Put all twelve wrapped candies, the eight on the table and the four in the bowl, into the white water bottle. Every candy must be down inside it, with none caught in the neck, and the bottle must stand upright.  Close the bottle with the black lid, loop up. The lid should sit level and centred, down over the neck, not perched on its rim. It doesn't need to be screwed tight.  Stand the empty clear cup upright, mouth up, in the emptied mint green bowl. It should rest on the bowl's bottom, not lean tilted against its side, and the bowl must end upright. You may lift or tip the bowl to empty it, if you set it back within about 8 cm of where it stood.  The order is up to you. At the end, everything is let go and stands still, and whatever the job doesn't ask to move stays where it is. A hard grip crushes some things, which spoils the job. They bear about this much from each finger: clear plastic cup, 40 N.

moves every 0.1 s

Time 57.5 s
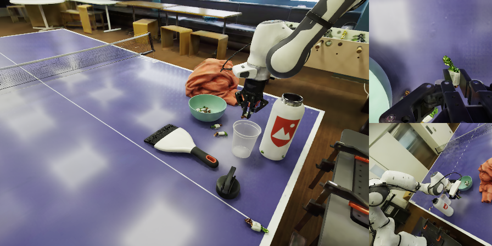C535 R566614423499600502573502432017e626464370

R517403473
R521405466498498499490
R527412455498498499490
R531419446498497499490
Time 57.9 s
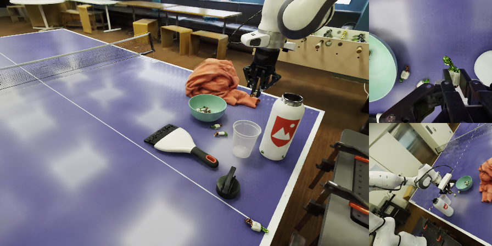C535 R568584417500600501572501431017e636448349

R535427437498497499490
R538433432499497500490
R538447432
R537458434
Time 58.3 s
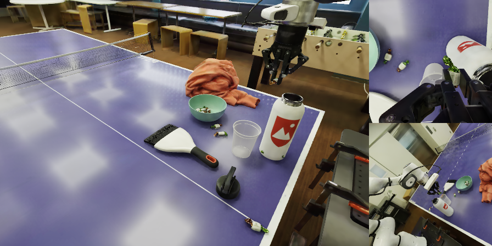C535 R576565400500600500573500431017e645441324

R531483443
R525503453
R517518468
R510525480498498501490
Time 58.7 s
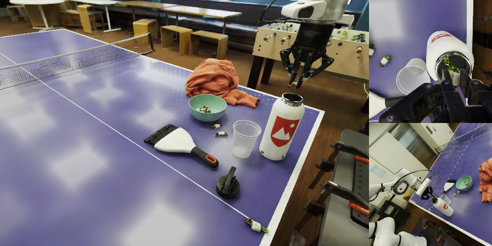C535 R583564388502600501573500431017e651441308

R503519490498498501490
R498512495498498502490
R495506497499497502490
R494504498499497502490
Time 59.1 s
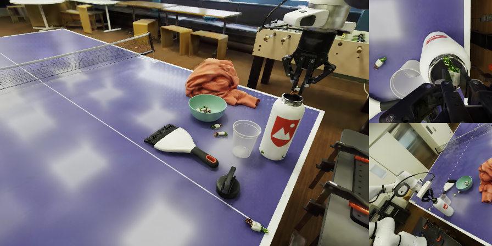C535 R585567387502600501573499431017e651441308

R494503497499497502490
R495503497498498502490
R496503498498498502490
R498503500
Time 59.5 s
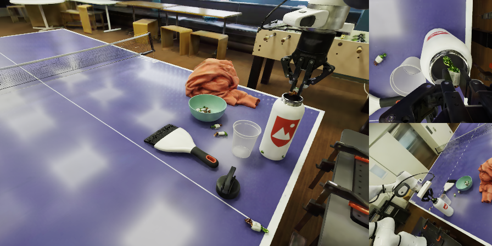C535 R584567386500600500574500433017e651441308

R499502501
hold
hold
hold
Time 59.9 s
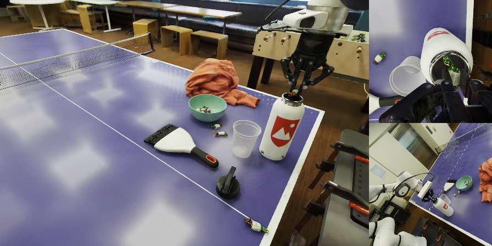C535 R584568386500600499574500433017e650441309

hold
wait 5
R499498500501500500522
R499498500501500500522
R500499500500500500522
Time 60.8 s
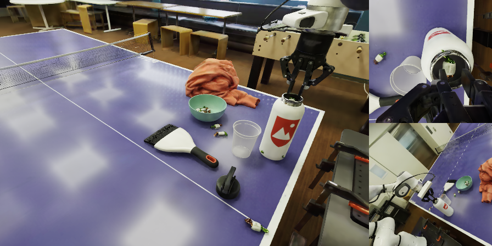C535 R583568386500600500574500433030e650441309

R500499500500500500513
hold
hold
hold
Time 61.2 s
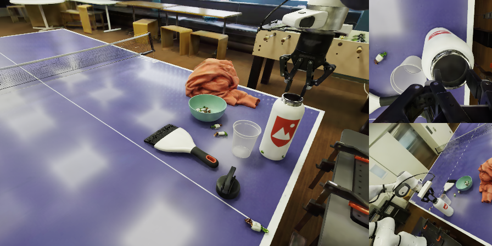C535 R583568386500600500574500433039e650441309

hold
hold
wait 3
R497489502
R492478504500501499500
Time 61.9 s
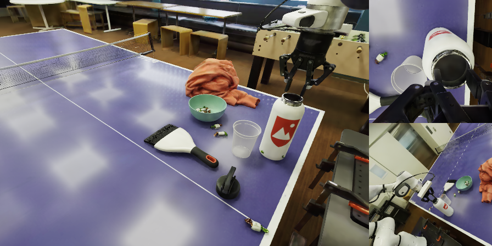C535 R583567386499600500574500433039e650441309

R471473513501508499500
R452472521501515499500
R437494528502524499500
R427518532501531498500
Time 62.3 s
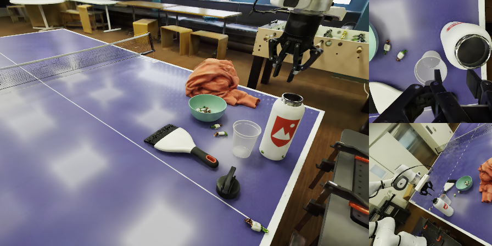C535 R573558390498600504567504426039e648441310

R428549532500536498500
R428570533500540500500
R434586530500541503500
R438593527500542504500
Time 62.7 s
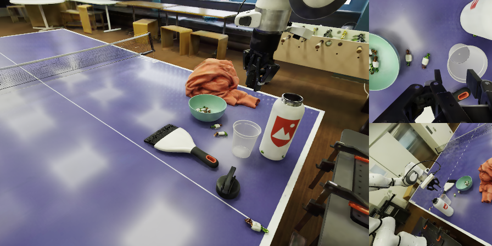C535 R554573400501600508531508405039e636444338

R445596522500539504500
R452595519500535503500
R463586516501527502500
R472577514502520501500
